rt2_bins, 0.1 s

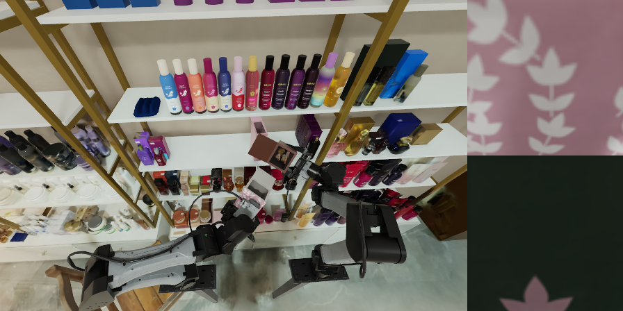R 344 -142 194, 56 81 20, 45 -49 75, 77. L 182 23 89, 80 -40 -45, -56 -78 -29, 83. Camera -124 72 735, 66 -3 -75, -6 -100 -2

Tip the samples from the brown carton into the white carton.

0 126 129 130 121 116 126 89 127 124 130 130 129 129 75
